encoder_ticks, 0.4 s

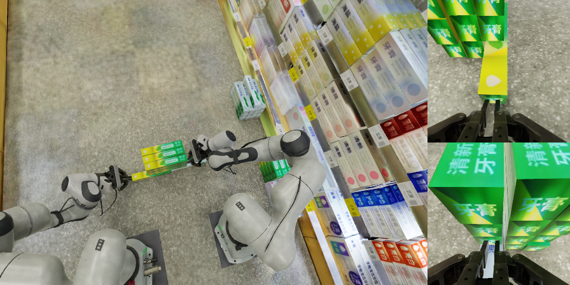R joints 118 -86 -146 -121 -58 167 -81, 399 -114 77, -2 63 -78, 100 2 0, 13. L joints 69 85 -28 -117 32 166 112, 386 239 26, 3 -62 -78, -100 -4 -1, 12. Camera 101 -24 1317, 28 -21 -94, -26 -96 13
3389,1069,383,668,1389,3948,1130,13,2833,3011,1728,711,2413,3939,3322,12

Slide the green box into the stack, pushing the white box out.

3389,1069,383,668,1389,3948,1130,13,2766,3019,1732,670,2397,4015,3272,12
